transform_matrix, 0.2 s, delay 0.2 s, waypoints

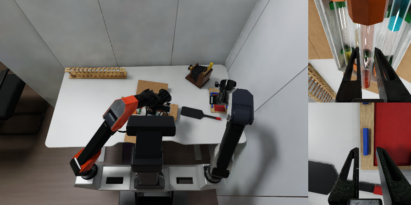R 397 -387 71, 43 -2 -91, -5 -100 0, 20. L 342 7 68, 34 10 -93, -93 14 -33, 17. Camera -114 -35 986, 48 2 -88, 2 -100 -1
right matrix: 0.904 -0.048 0.425 0.397 -0.045 -0.999 -0.017 -0.387 0.425 -0.004 -0.905 0.071; gripper: 0.020
left matrix: -0.099 -0.934 0.344 0.342 -0.985 0.142 0.101 0.007 -0.144 -0.329 -0.933 0.068; gripper: 0.017

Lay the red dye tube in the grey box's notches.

right matrix: 0.903 -0.057 0.426 0.398 -0.055 -0.998 -0.016 -0.387 0.426 -0.009 -0.905 0.071
left matrix: -0.093 -0.934 0.346 0.347 -0.983 0.141 0.115 0.012 -0.156 -0.329 -0.931 0.064; gripper: 0.000
